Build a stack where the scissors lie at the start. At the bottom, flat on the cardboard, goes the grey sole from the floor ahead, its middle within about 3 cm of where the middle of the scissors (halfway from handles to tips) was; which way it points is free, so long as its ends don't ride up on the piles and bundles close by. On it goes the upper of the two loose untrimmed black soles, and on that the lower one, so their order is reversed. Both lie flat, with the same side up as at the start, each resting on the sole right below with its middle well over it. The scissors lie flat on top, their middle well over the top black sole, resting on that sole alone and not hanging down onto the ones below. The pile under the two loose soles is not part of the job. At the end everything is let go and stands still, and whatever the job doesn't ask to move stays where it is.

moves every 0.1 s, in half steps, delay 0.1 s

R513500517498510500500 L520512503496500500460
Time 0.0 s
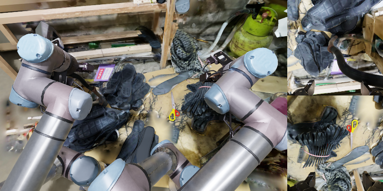C558 R579651366503588547400501505088 L433650377504587549400501505087

R528500534496520502500 L540522505494500498460
R557500570492540503500 L583546509486498499460
R581498601488556505500 L617566512480498497490
R594498620486568505500 L649582516476498498460
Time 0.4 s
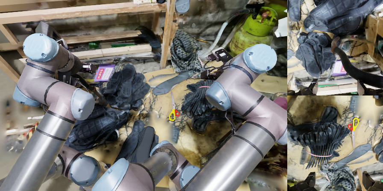C558 R582651370506589545401500513088 L438652378504588547400502505069

R603500631486574505500 L669592517472498498468
R588500616488564505500 L680598518470498498482
R575500597490554505500 L686602518470498498482
R549500567494536502500 L690604517470498496490
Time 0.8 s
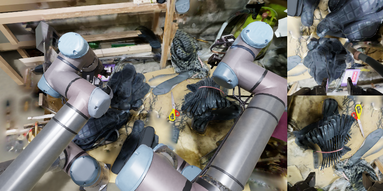C558 R592651382515592537407500538088 L454661380505592538400504504040

R531500542496522502500 L692604519470498496500
R516500523498512500500 L694602519470498496500
R509500511 L694602519468496496500
R504500506 L694602519468496496500
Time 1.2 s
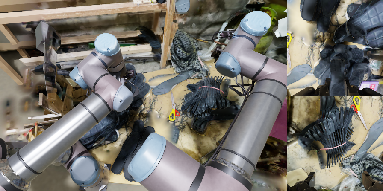C558 R598651390519593532414500551088 L480675383506597525400506502029

R502498504 L694602519468496496500
L694602519470498496500
L694602519470498496500
L694602519470498496500
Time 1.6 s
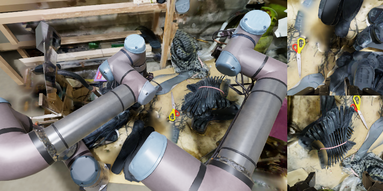C558 R599651390520593532415500552088 L503688385507599511400507500029

L694602519470498496500
L692606519470498496500
L690610519470498496500
L680624518472498496500
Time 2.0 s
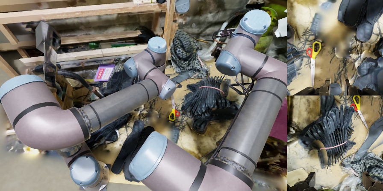C558 R599651390520593532415500552088 L526700387509600499400509498029

L669638515474498496500
L641650511480498497500
L617660506484498497500
L584640504490498499500
